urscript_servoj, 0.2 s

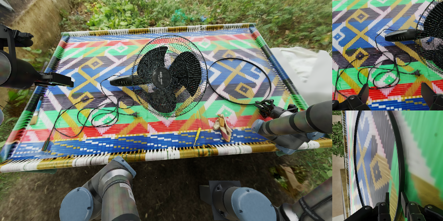R joints -124 -133 -121 29 133 56, 531 -611 31, 81 27 -51, -49 -16 -86, 24. L joints -45 -53 -111 -85 71 42, 375 366 412, 48 0 -88, -1 -100 -1, 88. Camera 87 -5 754, 48 0 -88, 0 -100 0
servoj([-2.1689, -2.3190, -2.1039, 0.5002, 2.3274, 0.9715]) # right
rq_move(186) # right
servoj([-0.7792, -0.9335, -1.9352, -1.4779, 1.2306, 0.7350]) # left
rq_move(0) # left

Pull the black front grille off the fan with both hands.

servoj([-2.2136, -2.2169, -2.1454, 0.4081, 2.3586, 0.9267]) # right
rq_move(148) # right
